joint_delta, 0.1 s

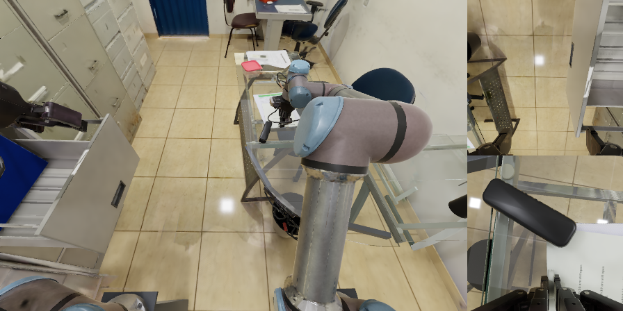R joints 83 -43 69 -116 -89 75, 773 -264 33, 0 1 -100, 99 15 0, 9. L joints 71 -127 112 -101 -82 -16, 370 358 430, 47 -1 -88, 1 100 -1, 88. Camera 75 -4 732, 58 -1 -81, -1 -100 1

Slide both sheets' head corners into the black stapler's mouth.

R500500501499500500494 L500500500500500500501
